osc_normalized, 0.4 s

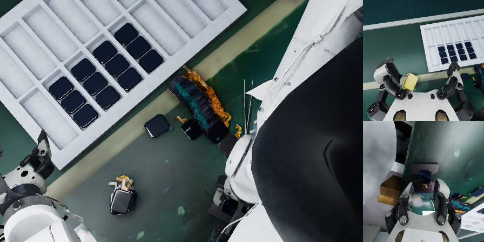R 141 -13 61, -8 16 -98, 92 39 -1, 53. L 458 247 219, 82 -11 -56, -14 -99 -1, 120. Camera 171 104 1068, 16 -14 -98, -65 -76 0

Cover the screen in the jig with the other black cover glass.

[0.159, -0.183, 0.252, 0.001, -0.004, -0.003, -0.10, 0.000, 0.000, 0.000, 0.000, 0.000, 0.000, -1.00]
